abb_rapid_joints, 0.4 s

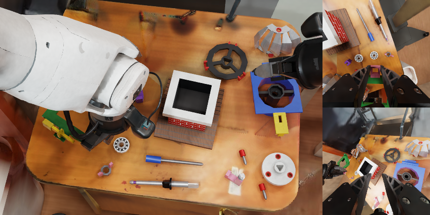R joints -36 -30 14 -85 97 42 8, 469 -181 184, 29 59 -75, 32 -80 -50, 30. L joints -14 -84 64 -87 -46 14 -32, 396 105 107, 1 7 -100, -82 57 3, 24. Camera 95 19 924, 39 -1 -92, -2 -100 0
T_ROB_R: MoveAbsJ [-35.6,-30.2,14.5,-85.4,96.6,41.7,7.8], vmax, fine, tool0;
T_ROB_R: g_MoveTo 30.2;
T_ROB_L: MoveAbsJ [-13.8,-83.6,63.7,-87.4,-46.4,14.4,-31.8], vmax, fine, tool0;
T_ROB_L: g_MoveTo 23.7;

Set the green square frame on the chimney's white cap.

T_ROB_R: MoveAbsJ [-32.2,-27.3,10.9,-86.7,98.1,42.0,13.8], vmax, fine, tool0;
T_ROB_R: g_MoveTo 30.8;
T_ROB_L: MoveAbsJ [-15.2,-85.2,63.6,-87.1,-44.3,11.3,-33.9], vmax, fine, tool0;
T_ROB_L: g_MoveTo 0.0;
